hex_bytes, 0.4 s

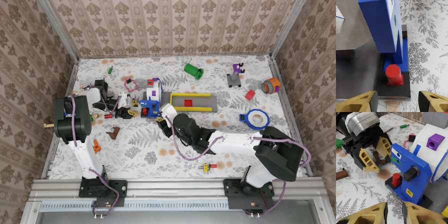R -53 789 416, -65 36 67, 71 -2 70, 15. L -184 880 509, 87 50 6, 0 12 -99, 38. Camera 948, -3 87 49, 100 3 0

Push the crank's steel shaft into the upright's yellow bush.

76A8235E290A6466C99B8800800800800800800977
